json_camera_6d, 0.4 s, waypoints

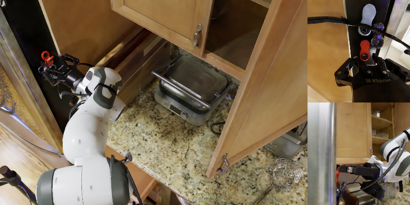R -390 -159 1246, -80 -58 16, -58 68 -44, 48. Camera 1480, 0 -53 -85
{"arm": {"position": [-0.390, -0.159, 1.246], "rotation": [-0.148, 0.448, 0.882, -0.585, 0.679, -0.443], "gripper": 0.048}}

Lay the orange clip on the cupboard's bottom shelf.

{"arm": {"position": [-0.395, -0.167, 1.257], "rotation": [-0.127, 0.447, 0.886, -0.592, 0.682, -0.429], "gripper": 0.049}}
